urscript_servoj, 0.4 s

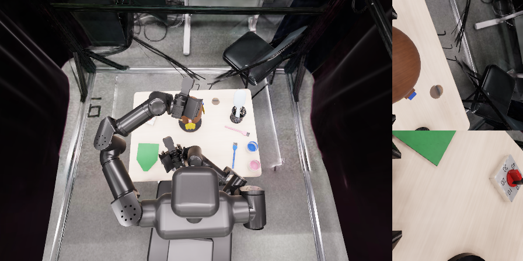R joints -13 -1 49 -109 -70 62 -72, 350 132 32, 56 26 -79, 42 -91 0, 84. L joints -84 29 -73 -92 132 49 65, 549 2 281, 59 -25 -76, -40 -92 0, 105. Camera 25 1 1270, 33 -2 -94, -4 -100 1
servoj([-0.2294, -0.0200, 0.8593, -1.9060, -1.2231, 1.0870, -1.2639]) # right
rq_move(50) # right
servoj([-1.4664, 0.5049, -1.2673, -1.6111, 2.3109, 0.8467, 1.1372]) # left
rq_move(0) # left

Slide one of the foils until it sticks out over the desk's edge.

servoj([-0.2546, -0.0492, 0.9168, -1.8638, -1.2089, 1.0155, -1.2237]) # right
rq_move(52) # right
